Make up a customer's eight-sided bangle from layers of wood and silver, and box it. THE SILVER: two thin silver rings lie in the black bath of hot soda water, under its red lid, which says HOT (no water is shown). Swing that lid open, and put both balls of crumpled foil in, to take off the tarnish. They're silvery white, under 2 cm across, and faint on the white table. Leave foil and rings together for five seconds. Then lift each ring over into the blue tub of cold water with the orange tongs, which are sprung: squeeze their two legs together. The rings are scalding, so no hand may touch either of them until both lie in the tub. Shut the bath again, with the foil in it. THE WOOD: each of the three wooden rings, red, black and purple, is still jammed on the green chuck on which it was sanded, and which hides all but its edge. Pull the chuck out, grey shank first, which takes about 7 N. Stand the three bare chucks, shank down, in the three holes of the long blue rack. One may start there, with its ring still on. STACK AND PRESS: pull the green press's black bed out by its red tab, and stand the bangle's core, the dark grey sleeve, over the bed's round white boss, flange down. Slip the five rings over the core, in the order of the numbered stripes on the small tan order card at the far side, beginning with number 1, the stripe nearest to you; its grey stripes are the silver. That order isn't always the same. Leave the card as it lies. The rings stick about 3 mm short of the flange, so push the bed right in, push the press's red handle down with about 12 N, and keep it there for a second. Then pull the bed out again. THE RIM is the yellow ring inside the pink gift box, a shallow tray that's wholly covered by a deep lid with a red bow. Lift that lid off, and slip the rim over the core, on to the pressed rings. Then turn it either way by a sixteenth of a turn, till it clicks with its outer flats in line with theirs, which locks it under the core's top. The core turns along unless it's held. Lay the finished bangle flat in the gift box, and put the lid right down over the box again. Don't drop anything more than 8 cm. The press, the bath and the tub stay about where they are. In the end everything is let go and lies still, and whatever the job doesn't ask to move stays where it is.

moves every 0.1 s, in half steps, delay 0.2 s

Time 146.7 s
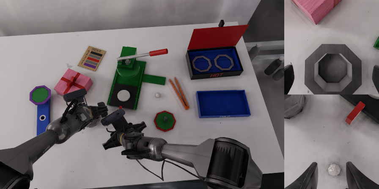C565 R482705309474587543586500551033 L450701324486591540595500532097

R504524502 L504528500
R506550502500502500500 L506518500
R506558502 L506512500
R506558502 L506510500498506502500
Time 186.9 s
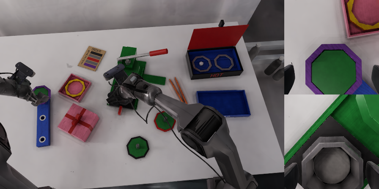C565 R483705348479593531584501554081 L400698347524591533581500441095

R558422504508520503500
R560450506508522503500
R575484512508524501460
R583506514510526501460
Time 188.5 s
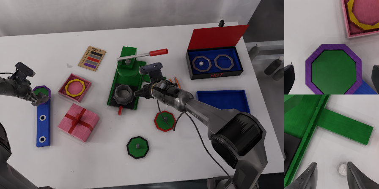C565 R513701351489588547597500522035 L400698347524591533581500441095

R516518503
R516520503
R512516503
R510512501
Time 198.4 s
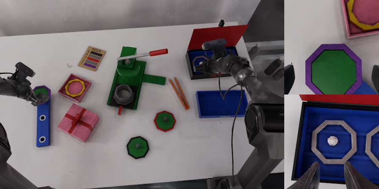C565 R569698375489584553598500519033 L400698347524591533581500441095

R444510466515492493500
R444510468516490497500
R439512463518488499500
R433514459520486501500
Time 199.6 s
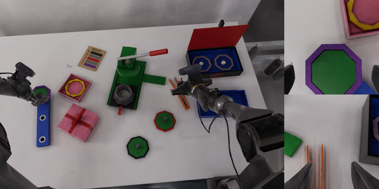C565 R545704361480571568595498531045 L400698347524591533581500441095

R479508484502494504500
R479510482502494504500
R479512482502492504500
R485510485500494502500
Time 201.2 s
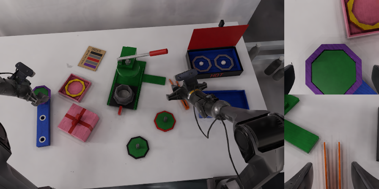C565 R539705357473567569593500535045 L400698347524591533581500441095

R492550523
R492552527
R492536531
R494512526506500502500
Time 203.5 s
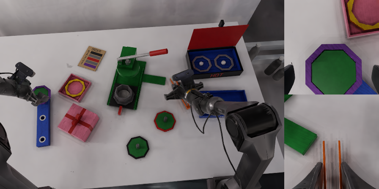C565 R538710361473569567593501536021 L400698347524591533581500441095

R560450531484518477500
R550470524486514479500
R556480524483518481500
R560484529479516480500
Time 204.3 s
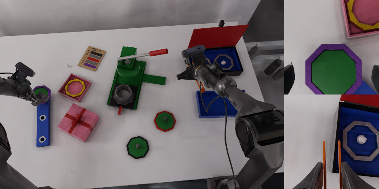C565 R556697371499583556597486521021 L400698347524591533581500441095

R545502517472508502500
R539502515475504506500
R539502519477502508500
R540498523477502510500
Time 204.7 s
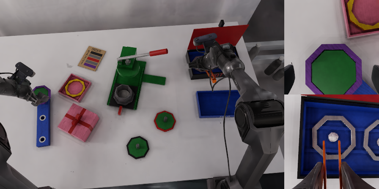C565 R567696376505592539598488515021 L400698347524591533581500441095

R525500514483502509500
R516510507487500507500
R510518507491498507500
R507520509491498507500
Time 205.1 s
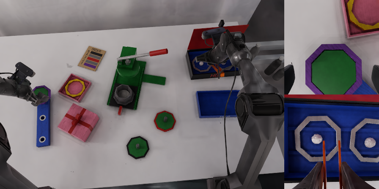C565 R574696379503596529599493514021 L400698347524591533581500441095

R507518511493498508500
R505514508496498506500
R503512508496498506500
R503510508498498506500
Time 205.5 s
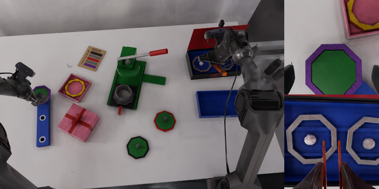C565 R577700380500597523599496514021 L400698347524591533581500441095

R503510508498498506500
R502508506498498506500
R496504504
R492502503
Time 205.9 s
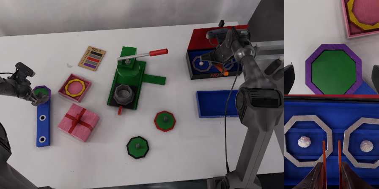C565 R579702381499598521599498514021 L400698347524591533581500441095

R492500503
R492500503
R492500501
R492500501
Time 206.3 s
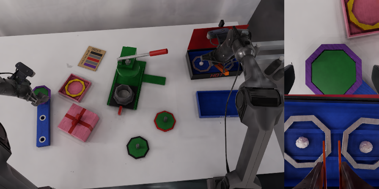C565 R580702381498598521599499514021 L400698347524591533581500441095

R494500502
hold
hold
hold
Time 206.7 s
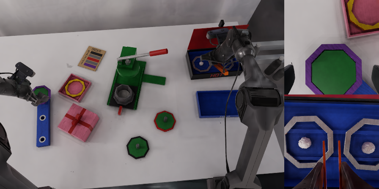C565 R579702382497598521599500514021 L400698347524591533581500441095

R498508500
R498514498
R498520496
R498518496
R500518498
R498518500
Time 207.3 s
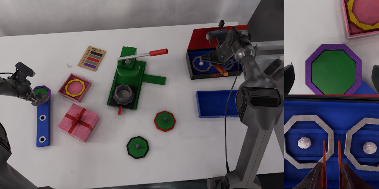C565 R579703381497598521599500514021 L400698347524591533581500441095

R498522500
R500524500
R500518498
R498512498
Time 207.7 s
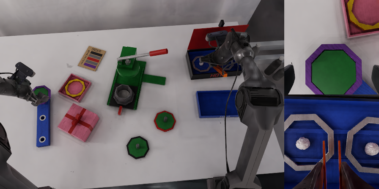C565 R579706381497598521599500514021 L400698347524591533581500441095

R498508498
R498506500
R500506500
R500506498
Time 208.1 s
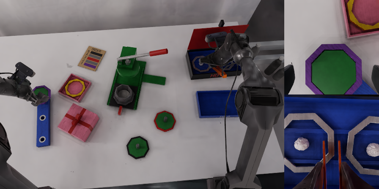C565 R579707381497598521599500515021 L400698347524591533581500441095

R498504498
hold
hold
hold
hold
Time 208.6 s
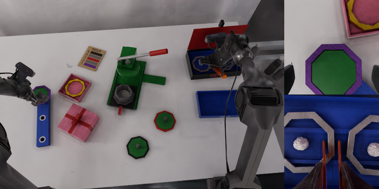C565 R579708381497598521599500514021 L400698347524591533581500441095

R500498500500500500488
R500498500500498500488
R500500500500500500494
hold
hold
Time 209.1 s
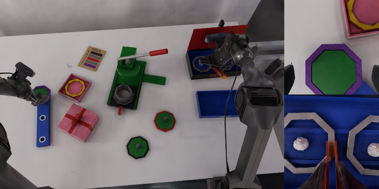C565 R579708381497598521599500515013 L400698347524591533581500441095

hold
R500498500500500500505
hold
R500482500
R500466500
R500444498
R500422500504500500500
R502404476
R503394454502502500500
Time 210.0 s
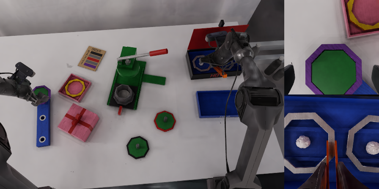C565 R579704381497598520599500515013 L400698347524591533581500441095

R505426430498504500500
R508464414494506500500
R513494407492508501500
R515504411496508500500
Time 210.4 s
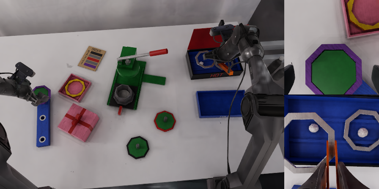C565 R578690374496598521599500515013 L400698347524591533581500441095

R514502417500508500500
R512502419502508500500
R512498449502508500500
R512500449504508500500
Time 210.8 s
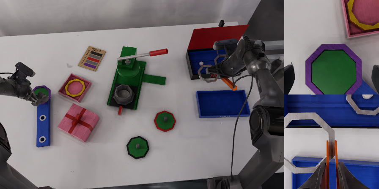C565 R579691357497599516599501512013 L400698347524591533581500441095

R511502439504508498500
R512504423504508498500
R510500449504508498500
R511514455506508498500
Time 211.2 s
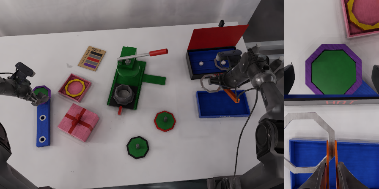C565 R580692346497599517600501509013 L400698347524591533581500441095

R512530451508508499500
R512538443506508498500
R509526461506506498500
R507526484504504498500
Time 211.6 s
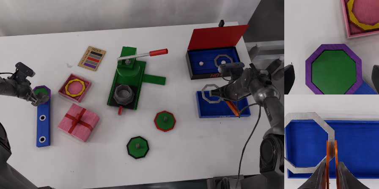C565 R581696336498598518600501506013 L400698347524591533581500441095

R506530498
R506534502
R506536500
R506532498
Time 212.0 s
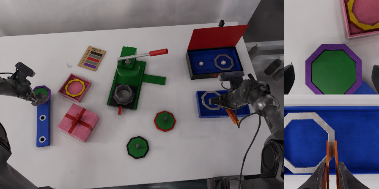C565 R581701333499598520600500505013 L400698347524591533581500441095

R504526498
R504524498
R504522500
R504524498
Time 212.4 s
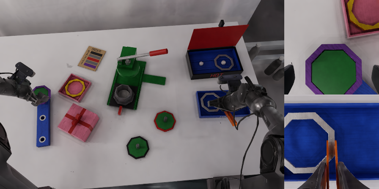C565 R582705333499598521600500504013 L400698347524591533581500441095

R504522498
R504516498
R504510498
R504506500
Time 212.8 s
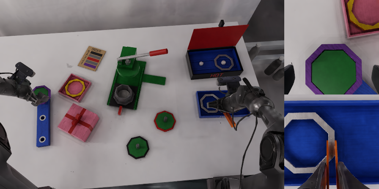C565 R582708332499598521600500504013 L400698347524591533581500441095

R504506498
R502506498
hold
hold
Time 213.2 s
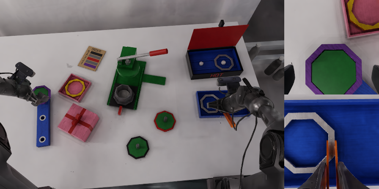C565 R582709332499598521600500503013 L400698347524591533581500441095

hold
hold
R500500500500500500514
R500500500500500500506
hold
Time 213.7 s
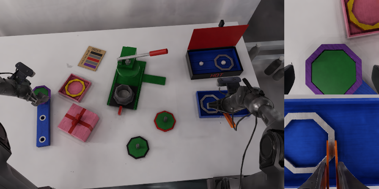C565 R582709332499598520600500503016 L400698347524591533581500441095

hold
hold
hold
hold
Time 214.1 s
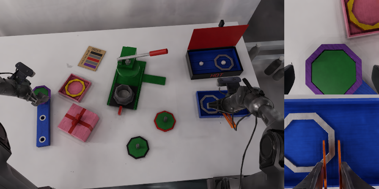C565 R582709332499598520600500503021 L400698347524591533581500441095

R501460508
R501422516
R503418542498500502500
R503432562
R503454566496500500500
R503476570
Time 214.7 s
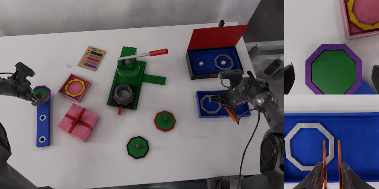C565 R582700337498598520600501504021 L400698347524591533581500441095

R502486574494500500500
R503490572
R500490574
R500490578
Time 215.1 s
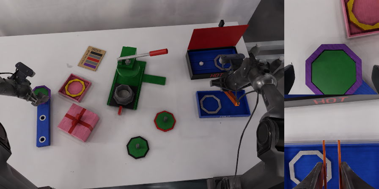C565 R583697350498598519600502503021 L400698347524591533581500441095

R500490574
R502490576
R503490572500500498500
R501490566502500498500
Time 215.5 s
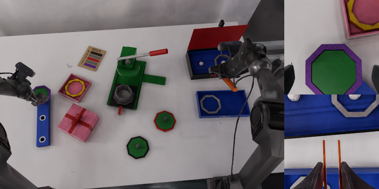C565 R584697363497598518600502503021 L400698347524591533581500441095

R501490546
R499500536
R498506528502500496500
R498510524
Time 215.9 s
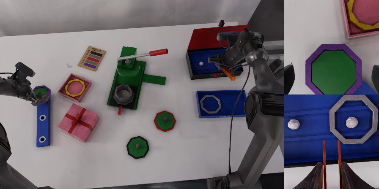C565 R585697374497598519600502503021 L400698347524591533581500441095

R498508522
R500502524
R500500524504500496500
R500498524506500496500
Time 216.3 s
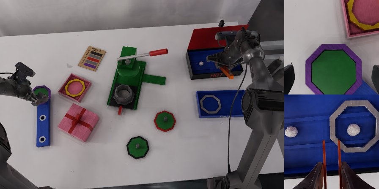C565 R584700377497598518600502503021 L400698347524591533581500441095

R500498522506500496500
R500498522506500496500
R499494518
R499490514
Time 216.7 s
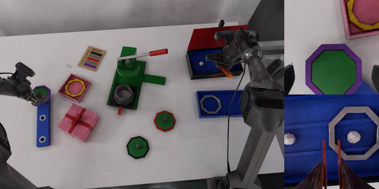C565 R585702379497598519600502503021 L400698347524591533581500441095

R499488510
R499488508
R499488508
R499488508
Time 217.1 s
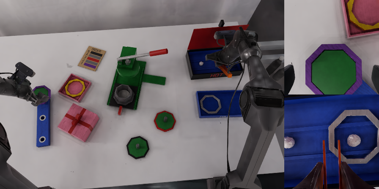C565 R585703380497598520600502503021 L400698347524591533581500441095

R497488508
R500492504
R500494502
R500496500
R500496500
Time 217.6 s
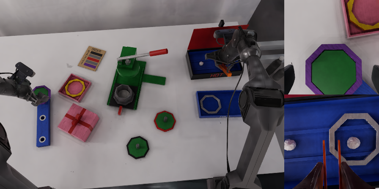C565 R584702381499598521600501503021 L400698347524591533581500441095

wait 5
R500506500
R500514500
R500520500
R500520496
R500522494
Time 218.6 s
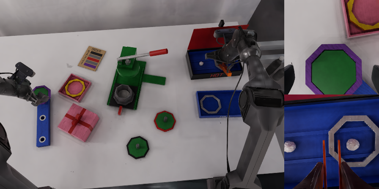C565 R584702382499597522600500503021 L400698347524591533581500441095

R498528494
R500530494
R500532494
R498530494494500502500
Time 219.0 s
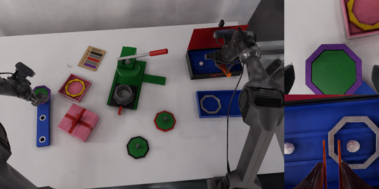C565 R585703382499597523600500503021 L400698347524591533581500441095

R499526492494500502500
R499522492494500502500
R501520492
R499520492
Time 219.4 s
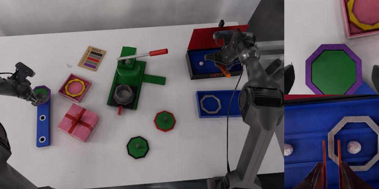C565 R585705382499597523600500503021 L400698347524591533581500441095

R498520494
R498518494
R498512494
R498506496
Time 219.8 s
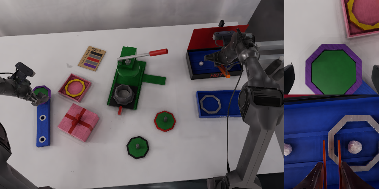C565 R585706382499597522600500503021 L400698347524591533581500441095

hold
hold
hold
R500500500500500500488
R500500500500500500488
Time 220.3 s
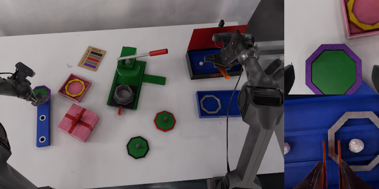C565 R585707381499598521600501503021 L400698347524591533581500441095

R500500500500500500494
hold
hold
hold
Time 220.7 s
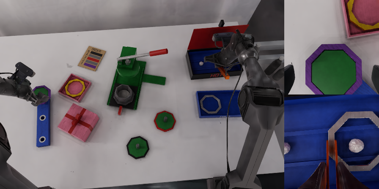C565 R584707381499598521600501503013 L400698347524591533581500441095

R500500500500500500504
hold
R500482500
R500466500
R500442498
R500422500504500500500
R502400478
R503388456
R505420432500500500500
